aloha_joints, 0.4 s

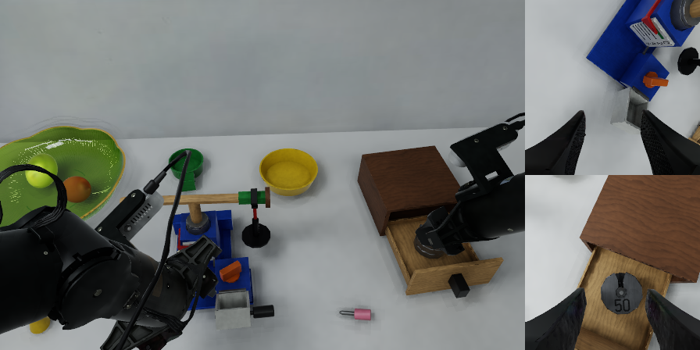R joints 7 94 -48 36 26 -50, 354 -211 72, 45 24 -86, 46 -89 -1, 55. L joints -35 82 -42 3 30 -84, 244 113 89, 33 -21 -92, 62 -69 38, 49. Camera 8 25 540, 69 0 -72, -3 -100 -3
[-0.614, 1.427, -0.728, 0.053, 0.522, -1.461, 0.49, 0.124, 1.643, -0.831, 0.625, 0.446, -0.879, 0.55]

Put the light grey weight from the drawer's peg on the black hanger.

[-0.611, 1.420, -0.731, 0.051, 0.523, -1.451, 0.50, 0.075, 1.699, -0.796, 0.927, 0.420, -1.309, 0.57]
